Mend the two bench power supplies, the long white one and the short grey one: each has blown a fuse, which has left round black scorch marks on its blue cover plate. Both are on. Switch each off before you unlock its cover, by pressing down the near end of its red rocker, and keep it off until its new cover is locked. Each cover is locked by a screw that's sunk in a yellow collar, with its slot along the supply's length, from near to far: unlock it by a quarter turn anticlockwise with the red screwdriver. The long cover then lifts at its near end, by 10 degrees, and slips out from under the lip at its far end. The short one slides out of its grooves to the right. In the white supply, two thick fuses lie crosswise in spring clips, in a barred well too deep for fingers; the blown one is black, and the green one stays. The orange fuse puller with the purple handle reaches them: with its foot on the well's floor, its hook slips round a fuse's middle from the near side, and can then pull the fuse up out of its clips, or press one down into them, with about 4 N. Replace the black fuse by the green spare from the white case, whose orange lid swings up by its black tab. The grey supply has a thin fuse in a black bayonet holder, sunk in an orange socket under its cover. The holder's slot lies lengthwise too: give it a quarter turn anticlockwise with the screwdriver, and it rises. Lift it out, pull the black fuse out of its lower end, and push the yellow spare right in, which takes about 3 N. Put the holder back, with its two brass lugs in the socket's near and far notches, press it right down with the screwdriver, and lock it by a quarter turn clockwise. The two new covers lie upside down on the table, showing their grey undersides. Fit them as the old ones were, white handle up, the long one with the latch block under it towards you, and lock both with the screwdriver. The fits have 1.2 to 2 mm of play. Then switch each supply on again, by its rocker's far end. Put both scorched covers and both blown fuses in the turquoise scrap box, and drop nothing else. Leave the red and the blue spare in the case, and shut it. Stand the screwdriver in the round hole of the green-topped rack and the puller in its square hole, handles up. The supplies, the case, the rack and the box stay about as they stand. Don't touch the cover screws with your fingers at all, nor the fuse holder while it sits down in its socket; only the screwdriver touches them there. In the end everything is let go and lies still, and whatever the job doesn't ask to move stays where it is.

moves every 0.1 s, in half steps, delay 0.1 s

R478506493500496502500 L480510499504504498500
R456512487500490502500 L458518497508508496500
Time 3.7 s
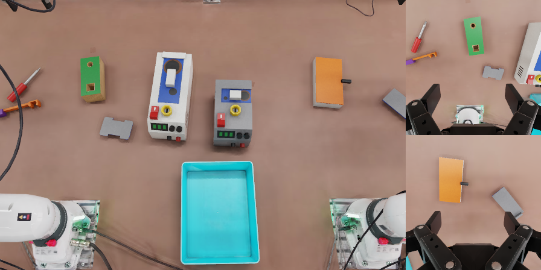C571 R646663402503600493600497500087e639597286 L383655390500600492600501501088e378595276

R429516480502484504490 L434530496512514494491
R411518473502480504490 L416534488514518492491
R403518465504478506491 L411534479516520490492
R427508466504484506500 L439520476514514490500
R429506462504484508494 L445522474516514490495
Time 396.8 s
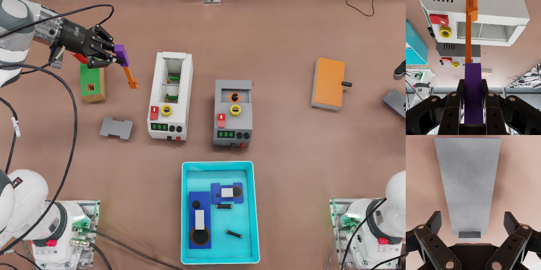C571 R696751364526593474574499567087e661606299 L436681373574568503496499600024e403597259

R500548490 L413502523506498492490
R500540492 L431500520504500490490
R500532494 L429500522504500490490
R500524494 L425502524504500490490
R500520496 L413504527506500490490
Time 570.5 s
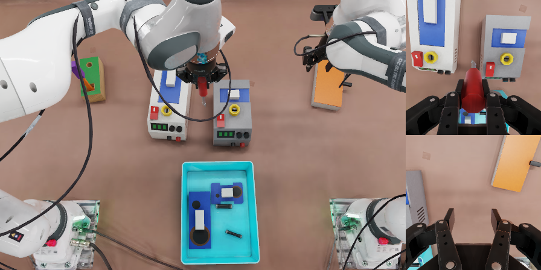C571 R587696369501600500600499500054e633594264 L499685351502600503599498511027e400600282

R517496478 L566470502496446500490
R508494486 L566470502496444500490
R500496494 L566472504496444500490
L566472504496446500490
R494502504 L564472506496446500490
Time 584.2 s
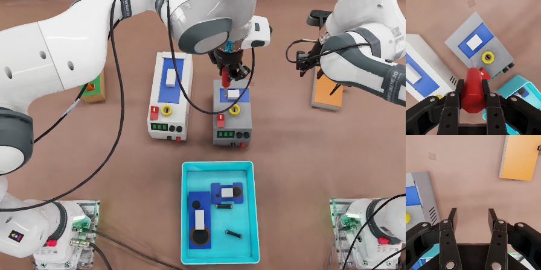C571 R577696365499600503599502485046e632594262 L511684360502600503576500436027e407609295

R399516517492524514495 L408452507498472502490
R387516517492528514495 L400450511498470500490
R404514515490520514500 L416454508500474500490
R402514513490522514494 L412454509500474500490
R398514513490524514494 L410456509500472500490
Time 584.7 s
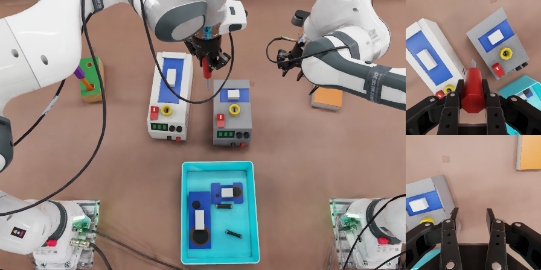C571 R565698366496600503596505472040e629594267 L499681365501600502583500445027e402604291

R388514513490528516495 L404456513498470498490
R404514511490522514500 L420458508498474498490
R402514511490522514495 L418458510500474498490
R400514511490524514495 L416460510500472498490
R390514511490528514495 L408460513500470498490
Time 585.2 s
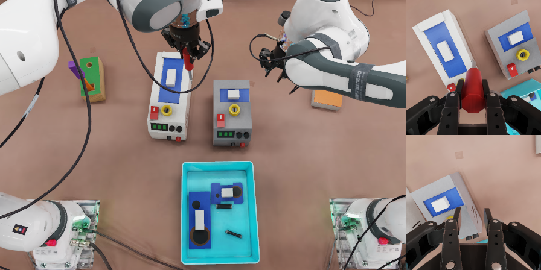C571 R551699366491600503590509458032e627595274 L485678370500600502590501456027e397601287

R406514509490522512500 L424462508500474498490
R406516509490522512494 L420462510500474496490
R404516511490524510494 L418464510498472496490
R396518511490528510495 L410466513498468496490
R412516511492522508500 L426466508500474496490
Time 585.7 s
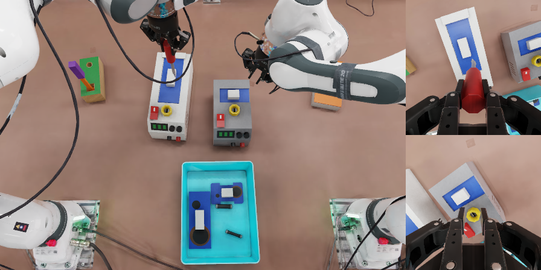C571 R534700365485599502580513442024e624597281 L469677377499600501595501470027e393598284

R408518511492522510494 L424468508500474496490
R406518511490524510494 L422470508500472496490
R398518509490528512495 L414472511500468496490
R414516509490522510500 L430472508500474494490
R412518507490522510500 L428474510500474494490
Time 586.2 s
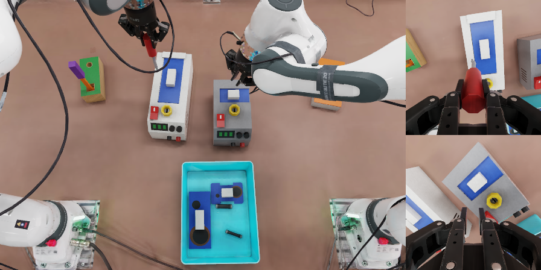C571 R520702363480598502569516429018e620600287 L454677382498600501598502483027e390597282

R410518509490524508500 L426476512502472494490
R402518507490528510500 L418478516502470494490
R418518510490522508500 L434476508502474494490
R416520510490522508493 L432478510502474494490
R416522512490526508493 L430480512502472494490
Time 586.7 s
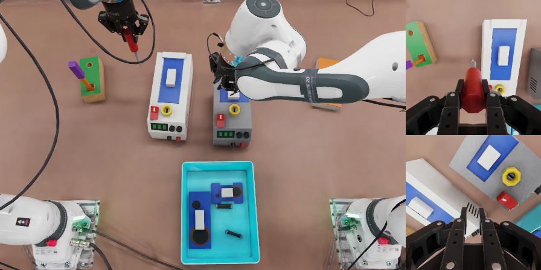C571 R507703361476597502557516419018e615603292 L441679387497600500600503495027e387597281

R406522511490530510493 L421484518502470494490
R420522512490522508500 L438482512502474492490
R418522510490522508500 L436484512502474492490
R416522512490524508500 L434486514502472492490
R408522511488528510500 L425490518502470494490
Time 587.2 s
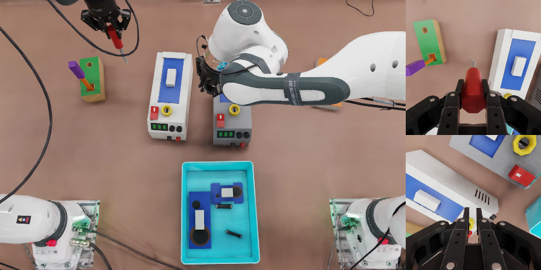C571 R494704359472596502543515411011e609607296 L427682392497600499600503508027e385597282

R424522512490522508500 L442486512502474494490
R422524512490524508493 L440490514502474494490
R420526512488526508493 L439496518504472494490
R410526509488530508494 L429502526504470494490
R424524512490522508500 L443498520502476494490
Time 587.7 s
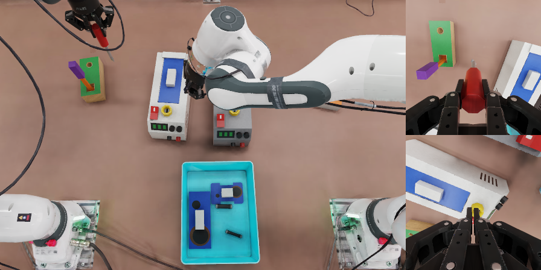C571 R482705357468595502527511404003e603611298 L414685396497600499598503522027e383597283

R422526510490522508500 L441502524502476494490
R420526512488524508500 L439506528502474494490
R414526509488528508490 L433510534502470494490
R426526512490522508496 L445504528502476496490
R424532510490524508496 L443506530502476496490
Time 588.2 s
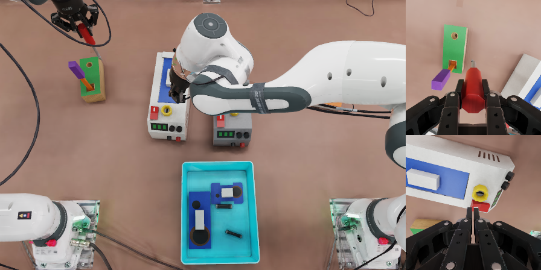C571 R471706355465593503514508401002e597616300 L402690400498600499594503533027e381597285

R422536510488526508500 L439506532502474496490
R416540510488528508500 L429510538502472496490
R428536512490522508500 L441502532504476496490
R438552512490516506500 L443510534504476498490
R452564515492514506500 L449514535504476498490
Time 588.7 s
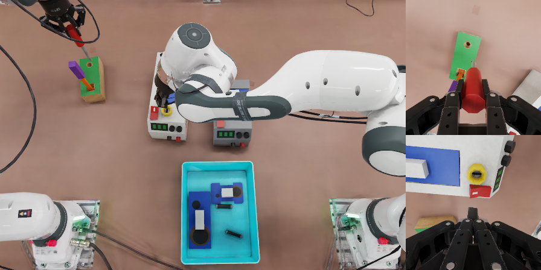C571 R458710352461592504499503400000e589623300 L389697404498600498589502545027e378599289

R459570517492512504500e452556505 L451518535502478498490
R469558517494510504500e458546501 L463508529502482498490
R474548513494506504500 L475510523502486498490
R478538509494502504500 L487508522504490500490
R482536509492502504500 L493506518504492500490
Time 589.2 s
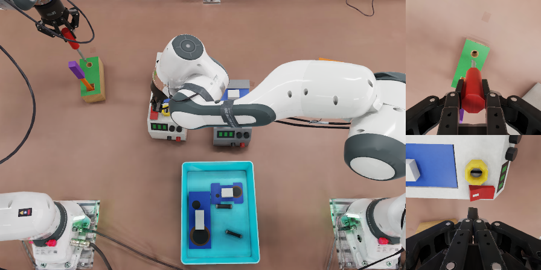C571 R455717353460592505494503400000e584627299 L383704407499600498586502551027e377601293

R486534514492502504500 L494506516504492500490
R486534514492502504500e476530499 L492504512504492500490
R486530512492502502500e476528497 L492494510504492500490
R484526510494500502500 L490492508504494500490
R482524505496498502500 L490490508504494500490
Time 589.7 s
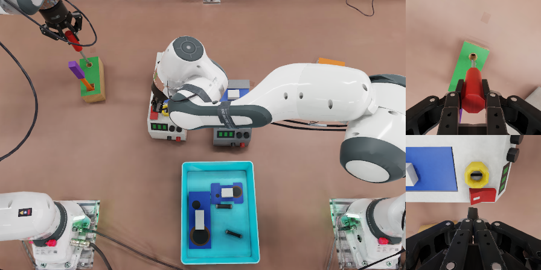C571 R455719354460592505492502400000e583628298 L383709408500600498586501551027e376602296

R484522506494496502500 L490492508504494500490
R486524510494496504500 L490496508504494502490
R488524512494498504500 L492494508502494502490
R490522512e482522501 L490488508502494502490
R490514508e486518498 L490482508504494502490
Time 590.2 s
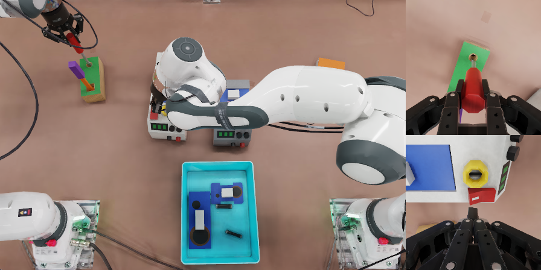C571 R454722354460591503492500400000e581629298 L383712408500600498586501551027e376602297

R492504504 L490478510504494502490
R494496496 L490476510504494502490
R498494494 L490476508504494502490
R504494496 L492476508504494502490
R508498500 L496478506
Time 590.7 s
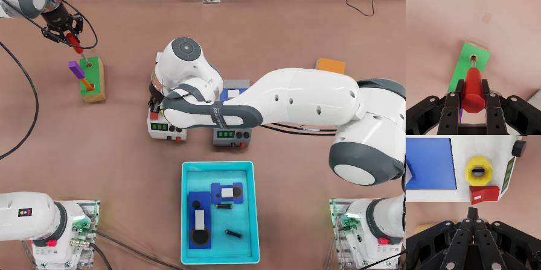C571 R452722354458591503493500400000e580631298 L382711409500600499585501553027e376602297

R510498500 L500482502
R508498498 L502488496
R508498496 L500494494
R506498496 L498500492
R506498496 L498502492
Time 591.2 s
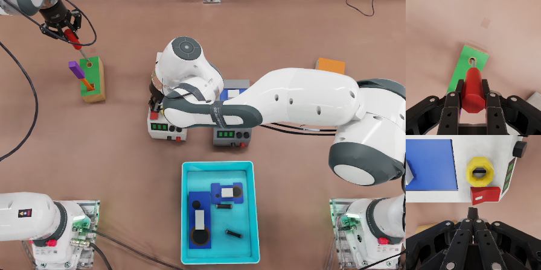C571 R453723355459591503493500400000e580631298 L382709410499600501584500554027e376602296

R504496496 L498504492
R504496496 L498504494
R504496496 L500502494
R504498498 L500502496
R506500498
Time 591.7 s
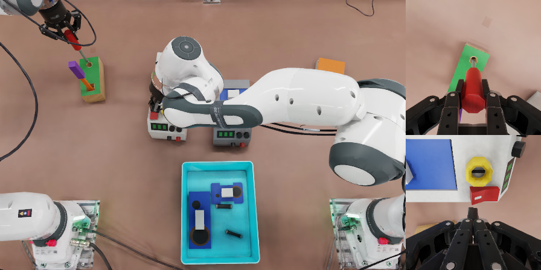C571 R453722355459591503493500400000e580631298 L382709409499600499584501554027e376602296

R506502498
R504502498
hold
hold
hold
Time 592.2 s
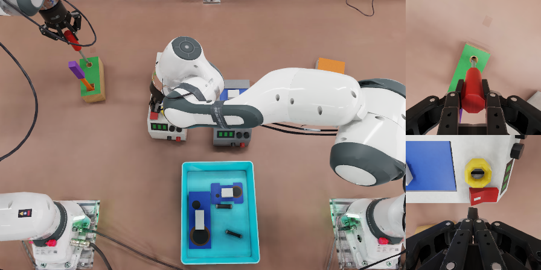C571 R453722354459591503493500400000e580631297 L382709409499600499584501554027e376602296

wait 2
L500504500
L498510500500500498490
L498514500
L498518500
L498514504
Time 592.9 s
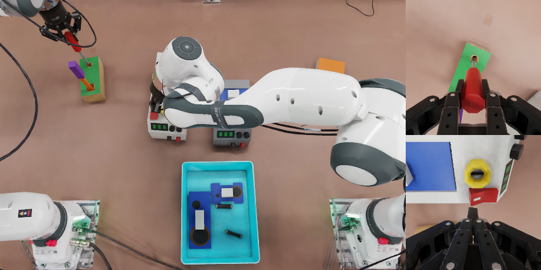C571 R453722354459591503493500400000e580630297 L382710408499600498584502554027e376602296

L498510506
L498508510
L500506512
L500506512
L500506512
L500506510
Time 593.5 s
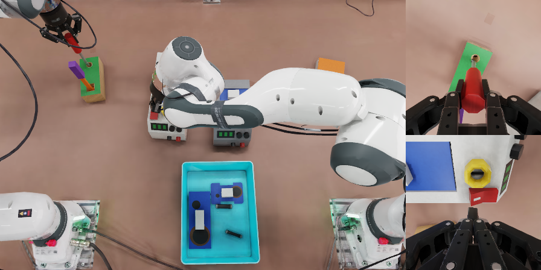C571 R453722354459591503493500400000e580630297 L382711408499600499584502554027e376602296

L500506506
L500504506
L502504504
L504504504
L504504504
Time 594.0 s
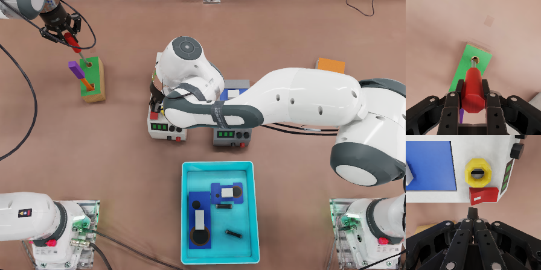C571 R453722354459591503493500400000e580630297 L381711408499600500584501554027e376602296

L504502504
L504502504
L504500502
L504500504
L504498504
L504498504
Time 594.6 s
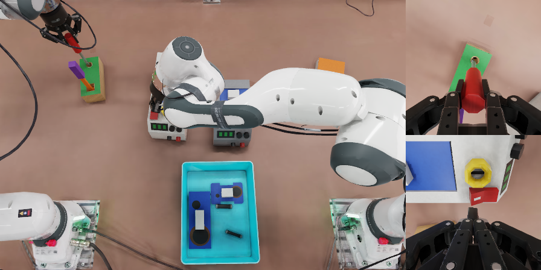C571 R453722354459591503493500400000e580630297 L381712408499600499584501554027e376602296

L502498504
hold
hold
hold
hold
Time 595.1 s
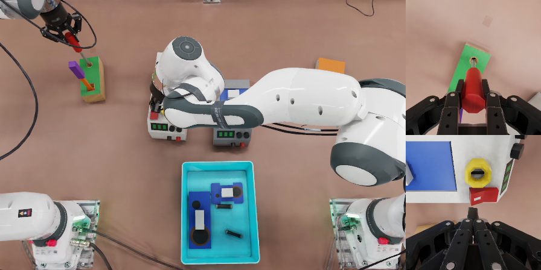C571 R453722354459591503493500400000e580630297 L382711409500600500584500554027e376602296

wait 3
L500506498498500498490
L500512498
L500518498
L498516498
L500514500
L500514502
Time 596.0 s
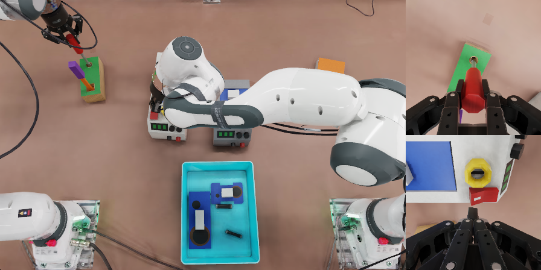C571 R453722354459591503493500400000e580630297 L382714409501600498584500554027e376603298

L500514502
L500516502
L500512500
L498508500
L498506500
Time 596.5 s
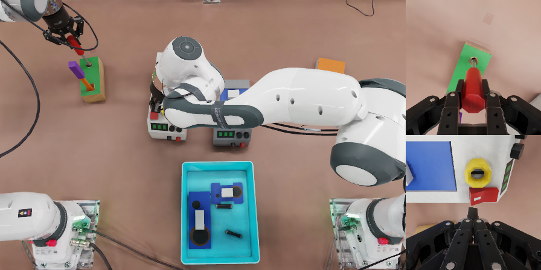C571 R453722354459591503493500400000e580630297 L382716409501600498584500554027e376603299

hold
hold
L498508498504500500490
L498512496506500500490
L496522490508500498490
L496528484510500498490
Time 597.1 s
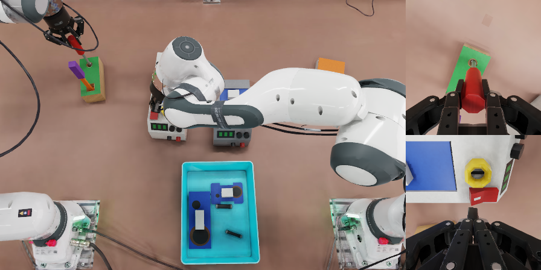C571 R453722354459591503493500400000e580630297 L382717410501600500584499554027e376604299

L497530480512500498490
L499528478512500498490
L499516478508500498490
L499508476508500498490
L499502476510500498490
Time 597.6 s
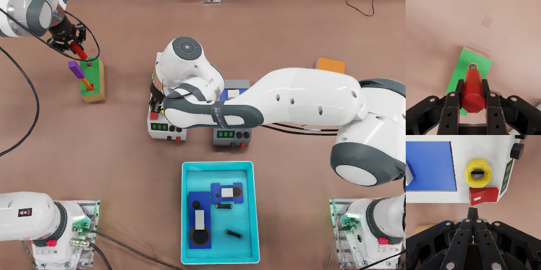C571 R453722354459591503493500400000e580630297 L381724409503600505584495554027e375603298

L499498474510500498490
L501498472510500498490
L501498472512500498490
L501496474510500500490
L501498474508500500490
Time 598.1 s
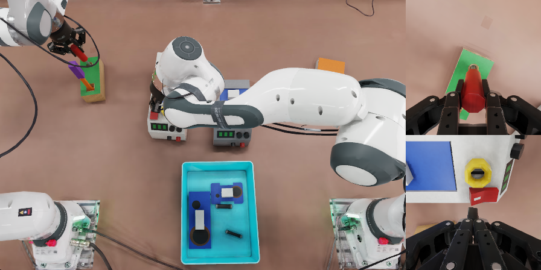C571 R453722354459591503493500400000e580630297 L381726408504599510584491554027e375602297

L501500476506500500490
L501500478
L501500478
L501500480
L501500480
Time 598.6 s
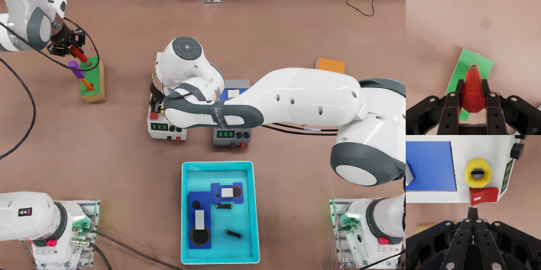C571 R453722354459591503493500400000e580630297 L381726407504599513584490554027e375601295

L501500480502502500526
L503500480502502500526
L503500482502502500526
L502498484500500500519
L500492492500500500505
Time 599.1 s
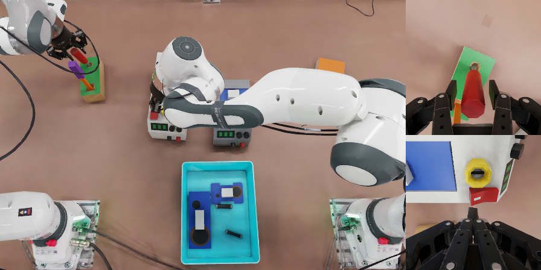C571 R453722354459591503493500400000e580630297 L381727405504599514584489553053e376601294

L500490500
L500490502
L500496502
hold
hold
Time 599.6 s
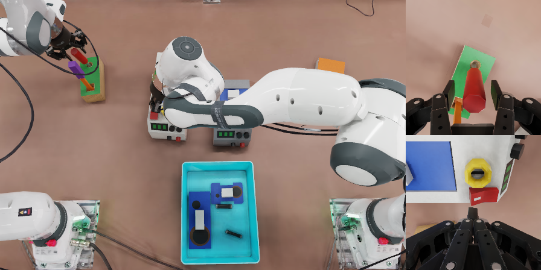C571 R453722354459591503493500400000e580630297 L381725405504599515584489553053e376600292

hold
hold
hold
hold
hold
hold
L500500504
L500500504
L500500504
L500500504
L502500504
L502500504
L500502504
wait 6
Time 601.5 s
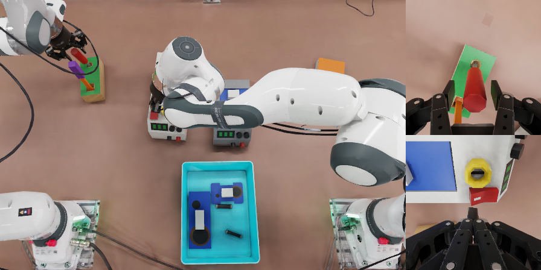C571 R453722354459591503493500400000e580630297 L381726404504599514584489553053e376600293

hold
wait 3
R500512500
R500524500
R500532500
R500534500
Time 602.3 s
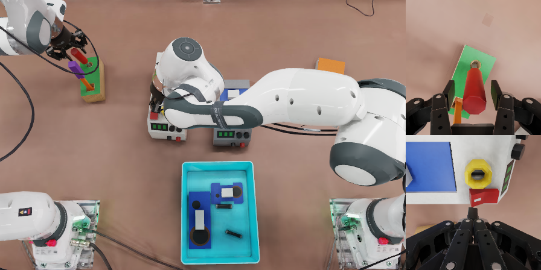C571 R453723354459591503493500400000e580631298 L381726405504599514584489553053e376601293

R500528500
R500520498
R500514498
R500512496e492504490
R502514496e490504490
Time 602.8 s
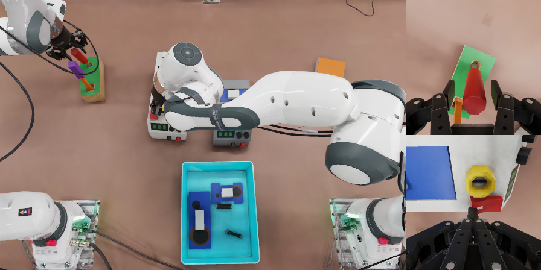C571 R453728355459591503492500400000e579633298 L381726405504599514584489553053e376601293

R502516496
R502518496
R504520498500494498500
R506520498500494498500
R506522498500494498500
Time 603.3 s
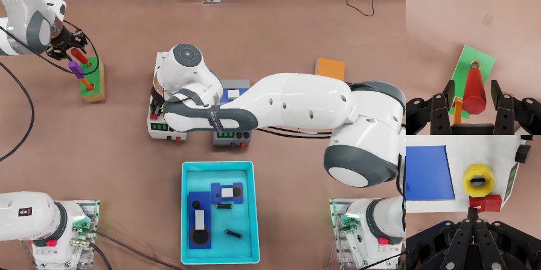C571 R453728355459591503490499400000e578633297 L381726405504599514584489553053e376601293

R506522498500494498500
R504522498500494498500
R504522498500494498500
R504520498500494498500
R504516498502494498500e490506490
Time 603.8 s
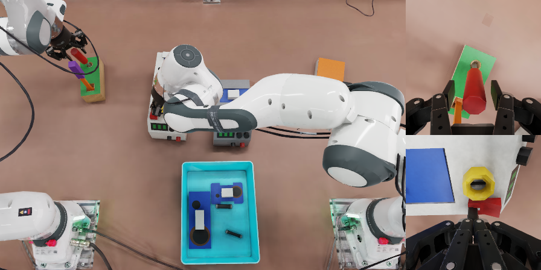C571 R453730355459591503490499400000e578634297 L381726405504599514584489553053e376601293

R504514498502494498500e490504490
R504514498502494498500
R504514498
R504514498
R504514498
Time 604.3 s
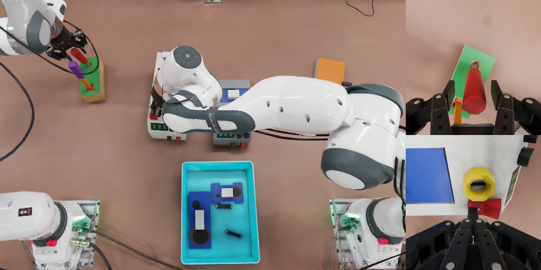C571 R453730355459591504491500400000e577634296 L381726405504599514584489553053e376601293

R504514498
R504512498
R506498498
R506484498
R516462496
